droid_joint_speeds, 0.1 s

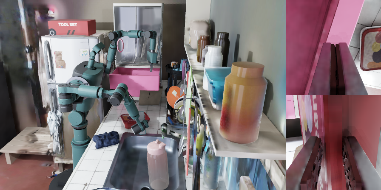R joints 15 81 107 71 49 63 -65, 378 -61 158, -28 88 -39, 13 -37 -92, 13. L joints -91 102 -115 67 -7 94 -45, 444 263 463, -5 -6 -100, 31 -95 4, 0. Camera 593 -1711 972, -10 93 -34, 99 11 0

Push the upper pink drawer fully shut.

[-0.03, -0.14, 0.11, -0.02, -0.02, 0.33, 0.01, 1.00, 0.07, 0.31, 0.11, -0.03, -0.68, -0.43, -1.34, 1.00]
